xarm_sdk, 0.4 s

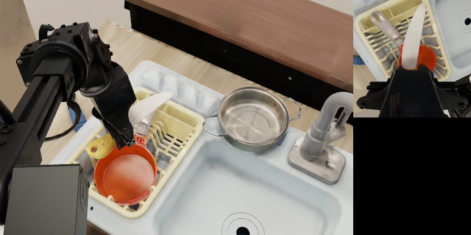R 215 95 136, 4 -18 -98, -44 -89 14, 19. Camera -21 -126 614, 50 29 -82, 49 -87 0
arm.set_servo_cartesian([215.2, 95.0, 136.2, 171.6, -6.6, -25.5])
arm.set_gripper_position(293)

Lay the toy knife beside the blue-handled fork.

arm.set_servo_cartesian([211.6, 164.8, 118.7, 174.5, 3.7, 5.7])
arm.set_gripper_position(0)
